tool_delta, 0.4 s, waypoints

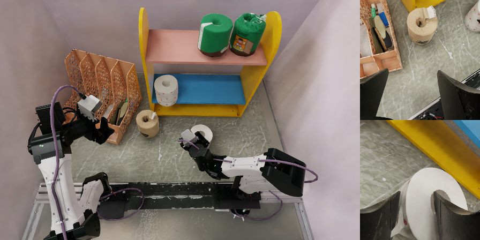R 93 848 416, -28 28 92, 78 -50 39, 50. L -266 648 363, 48 52 71, 83 -2 -55, 75. Camera 946, 3 86 52, 100 -3 0

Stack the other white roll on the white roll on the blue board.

R552522484507502495455 L500500500500500500501
